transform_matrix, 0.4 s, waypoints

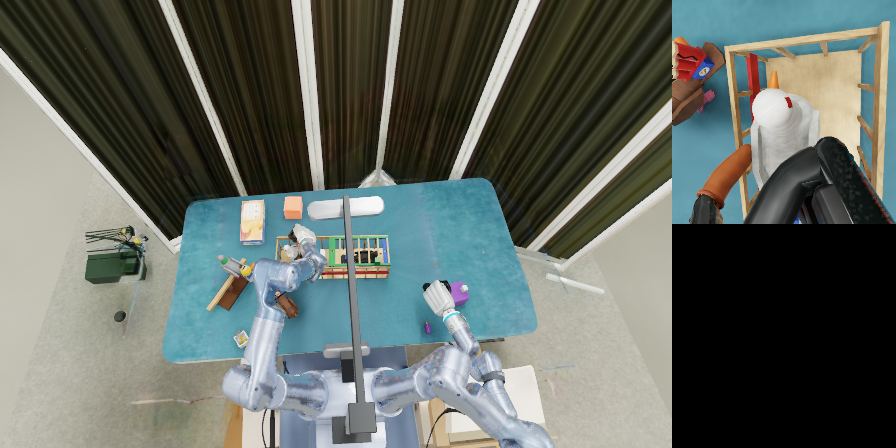R 308 -350 120, 20 -15 -97, 78 62 7, 84, tips -45 75 131, -58 147 142, -43 77 79, -57 76 66, -73 78 57. L 504 151 133, -24 17 -96, 96 -11 -26, 53, tips 16 87 127, 34 137 143, 30 84 80, 44 81 69, 59 84 56. Camera -103 22 1354, 51 -1 -86, -6 -100 -2
right matrix: -0.590 0.782 0.200 0.308 0.771 0.619 -0.147 -0.350 -0.238 0.068 -0.969 0.120; gripper: 0.084; thumb: -0.045 0.075 0.131; index: -0.058 0.147 0.142; middle: -0.043 0.077 0.079; ring: -0.057 0.076 0.066; little: -0.073 0.078 0.057
left matrix: 0.149 0.959 -0.242 0.504 0.979 -0.110 0.171 0.151 0.137 -0.262 -0.955 0.133; gripper: 0.053; thumb: 0.016 0.087 0.127; index: 0.034 0.137 0.143; middle: 0.030 0.084 0.080; ring: 0.044 0.081 0.069; little: 0.059 0.084 0.056

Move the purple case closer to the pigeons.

right matrix: -0.290 0.956 0.044 0.320 0.947 0.293 -0.132 -0.399 -0.139 0.003 -0.990 0.124; gripper: 0.091; index: -0.058 0.146 0.142
left matrix: 0.148 0.959 -0.241 0.505 0.979 -0.109 0.171 0.151 0.137 -0.261 -0.955 0.133; gripper: 0.006; thumb: 0.016 0.087 0.128
